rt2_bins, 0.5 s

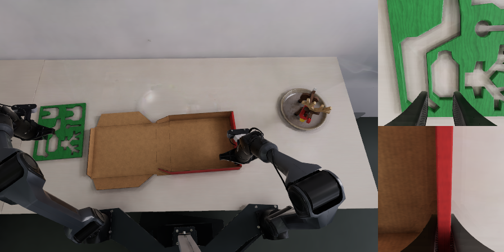R 225 -212 33, -2 -1 -100, 5 -100 1, 8. L 322 552 86, 8 4 -100, 2 -100 -3, 25. Camera 7 -11 956, 37 -1 -93, -2 -100 0

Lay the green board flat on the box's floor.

0 128 128 128 128 128 128 255 128 139 129 130 130 135 190
